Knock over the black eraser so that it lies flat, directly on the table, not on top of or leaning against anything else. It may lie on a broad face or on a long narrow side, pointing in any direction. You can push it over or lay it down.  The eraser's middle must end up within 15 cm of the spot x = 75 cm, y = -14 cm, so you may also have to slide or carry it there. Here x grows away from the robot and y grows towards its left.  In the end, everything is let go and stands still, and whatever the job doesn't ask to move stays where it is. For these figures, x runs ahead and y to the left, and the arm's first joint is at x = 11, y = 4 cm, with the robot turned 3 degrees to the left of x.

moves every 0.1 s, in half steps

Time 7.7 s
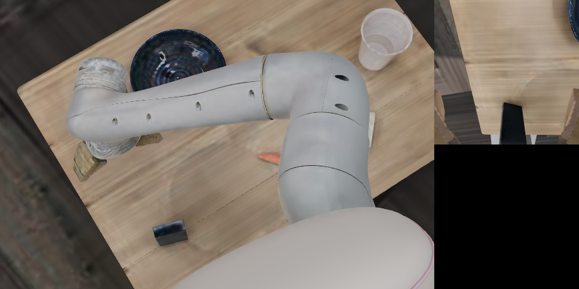C574 R456827335501600493414498449129e535713311

R507490494505490503500
R514478489512480508500
R526464477519466516500
R536458470524456520500
R549458461527452523500
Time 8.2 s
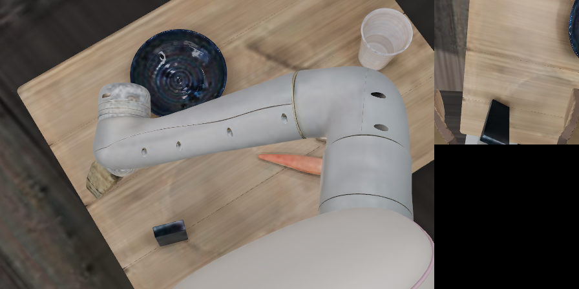C574 R462821329489599506432497427129e549706300

R556462456525448527500
R564470453522448528500
R565476451521450532500
R568486450515450534500
R568492454512456530500
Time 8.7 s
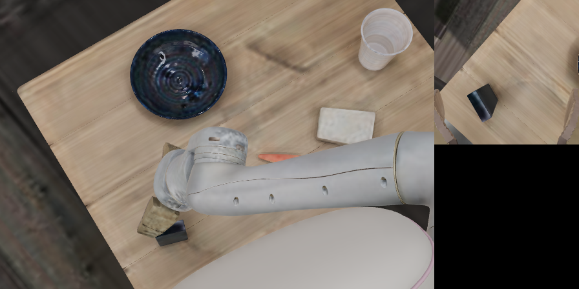C574 R475816316457590509477499403129e574699275

R547498476507476519500
R539502478503478517500
R524502478500478518500
R538506476499476522500
R525502479500478520500
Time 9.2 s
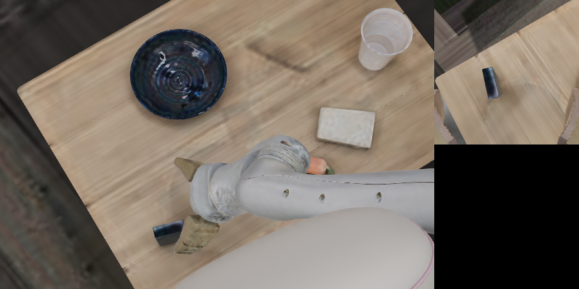C574 R483816309442581499502501400129e587704267

R532506479495478520500
R529506472497468525500
R527508480494476522500
R517506488493484514500
R504502495497492507500
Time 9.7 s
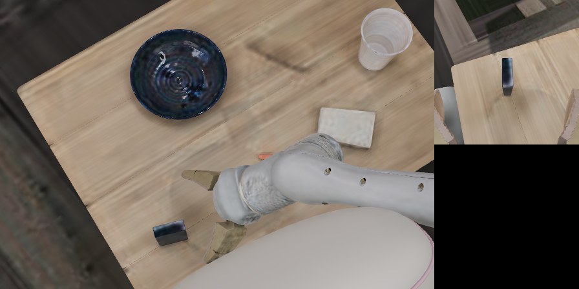C574 R489818304432571484523500403129e601716269

hold
hold
hold
R490512498501500503472
R479524497501500503472
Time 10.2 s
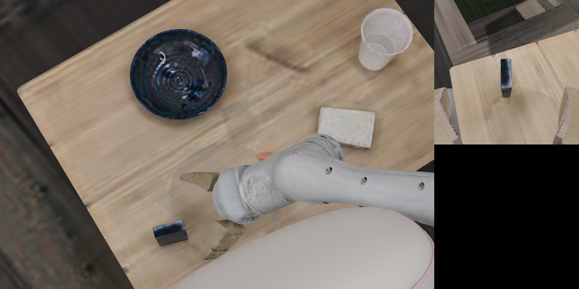C574 R488819304431570484523501403110e602718272

R471544491500498500460
R467556491498498499467
R470564488498498499479
R474566490500498500494
R483560490
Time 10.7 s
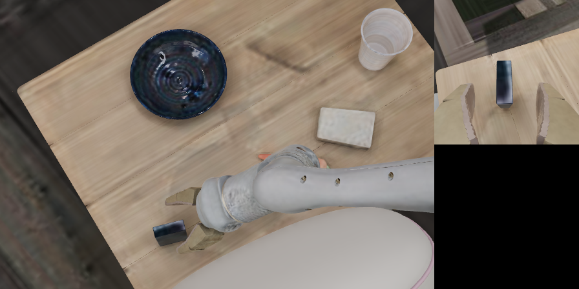C574 R481831303430570484523501403071e597722285

R486552491
R492538494498498499479
R494528495498498499480
R499516497500500500460
R501506498500500500460
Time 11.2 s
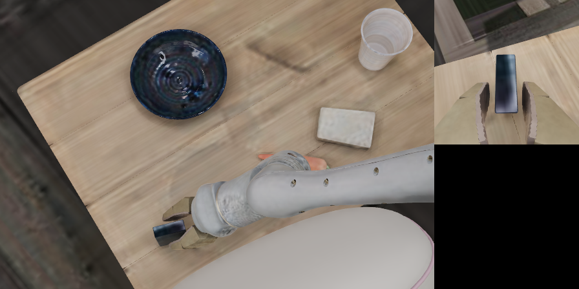C574 R479840302430570483524500403036e594725293

R503502499500500500461
R501502498500500500468
R501502498500500500468
R500502500500500500468
R500492500
R501482498
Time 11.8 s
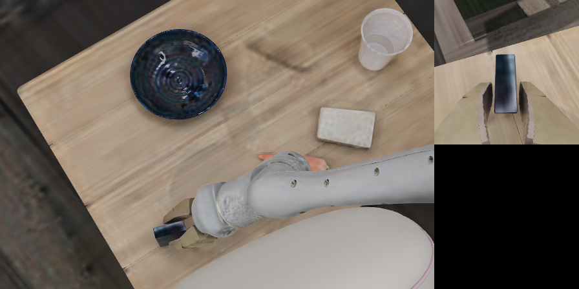C574 R479839302430570483524500403033e594725292

R502464501
R501452503
R500458504
R500468504
R501482503
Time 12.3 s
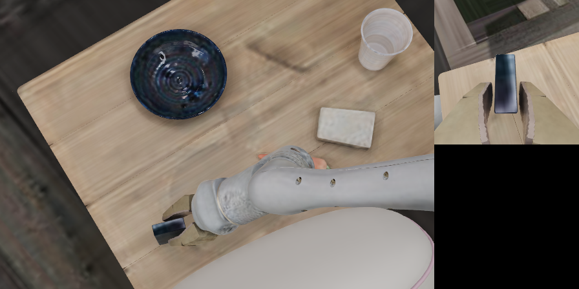C574 R479831302430570483523500403033e596722286

R499492502
hold
hold
R516490518501492494490
R530482536503484488490
R545478570508474484490
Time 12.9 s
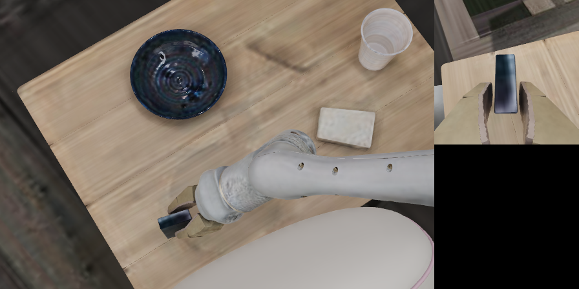C574 R484828306437574478532499405033e596722286

R554478587510466478490
R557482604515460474490
R557486609517454473490
R555490609520452472490
R555496609522452473490
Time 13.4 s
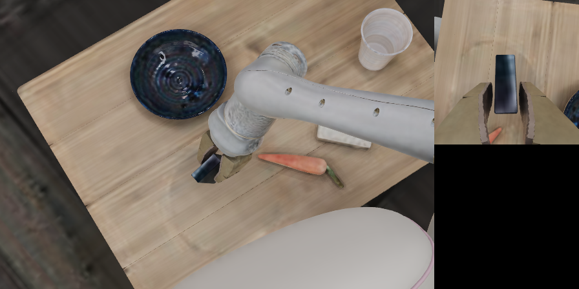C574 R500824332468590471567500426033e587721296

R552502610524450476490
R550504610527450480490
R549508607529450480490
R549510607531450481490
R550514605533450487490
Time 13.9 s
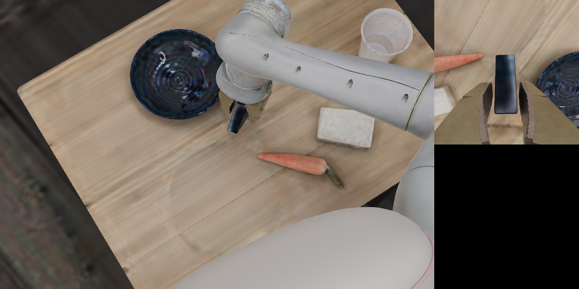C574 R514825360495599489594501465033e579722305

R550516605534450489490
R549522602535450492490
R544528600534450494490
R543536587529456498490
R540542574526462501490
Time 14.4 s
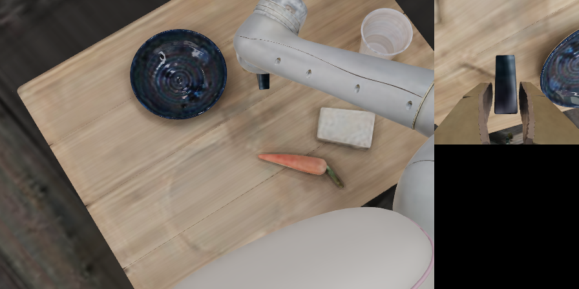C574 R524831386498598519599500510033e580724306

R532548550519476502490
R522554533511486501490
R514556502503492499490
R511556481
R510550469
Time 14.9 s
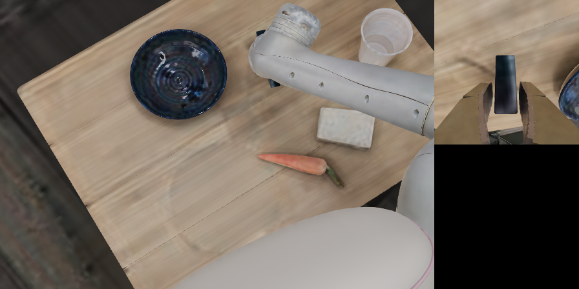C574 R528843390495596526598500520033e584729308

R508544464
R510544460
R510544460
R507536470
R507528477
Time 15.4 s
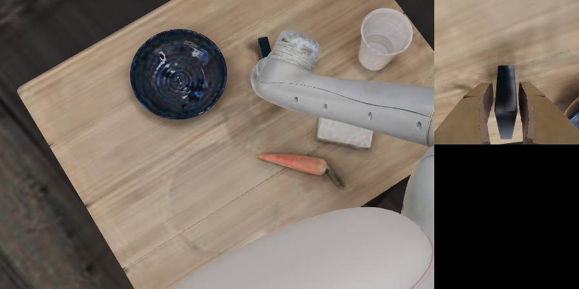C574 R529851383495596526598500520032e585729307

R504516486
R503510493
R502506496
R502506496
R501504498
R501504498
R501504498
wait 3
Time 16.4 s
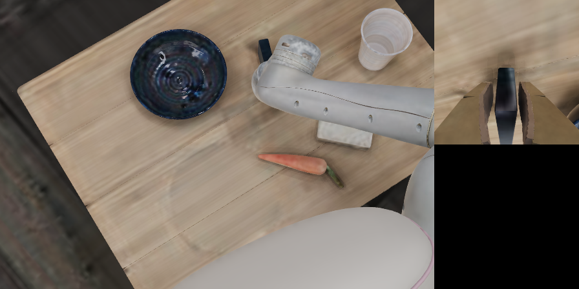C574 R529853381495597525598500520032e586730307

R501500498500500500540
R501498498500500500540
R501484498500502500538
R501472498502502501518
R502440496
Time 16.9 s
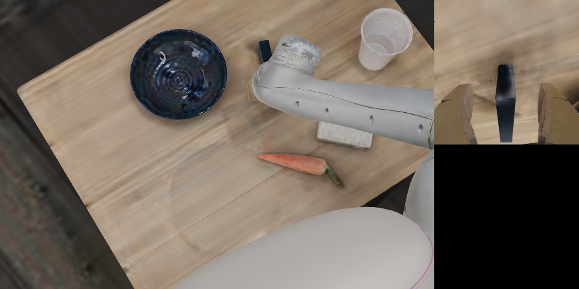C574 R530850380495597525598500520074e586728305

R503416493
R503392495
R503382495
R500398500
R501422503
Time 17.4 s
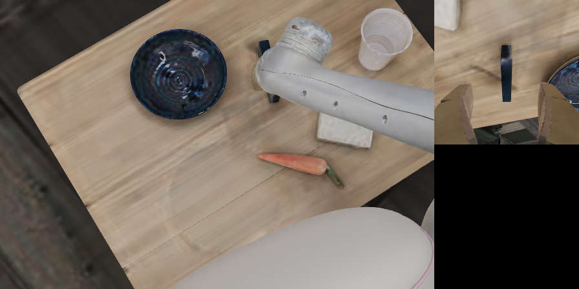C574 R530828377495597525598500520075e587718294

R499458502
R500478504
R499492502
R499492502
R499492502
R499492502
R499492502
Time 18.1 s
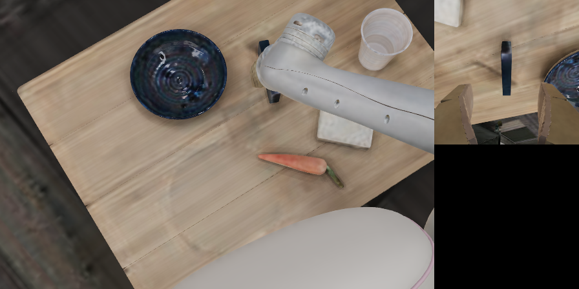C574 R530825377495597526598500519075e587717293

R499494502
hold
hold
hold
hold
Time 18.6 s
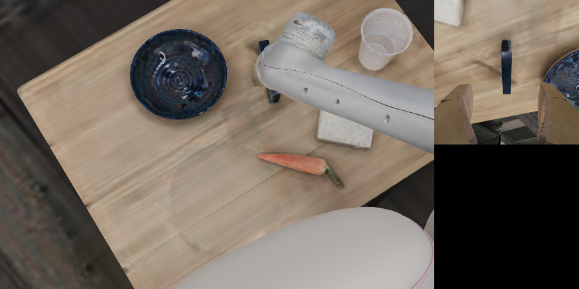C574 R530824378495596526598500519075e587717292

hold
hold
hold
hold
hold
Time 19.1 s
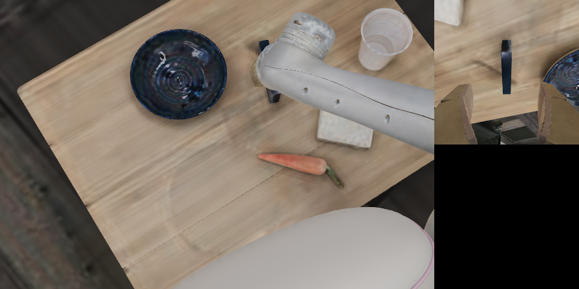C574 R530824378495596526598500519075e587717292

hold
hold
hold
hold
hold
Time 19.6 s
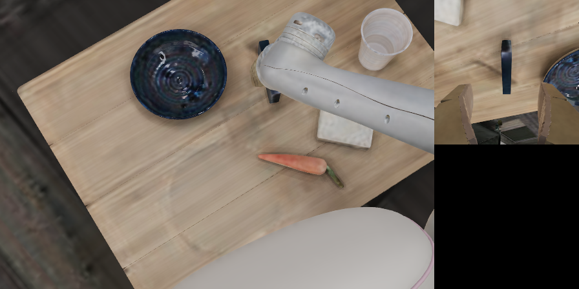C574 R530824378495596526598500519075e587717292

done
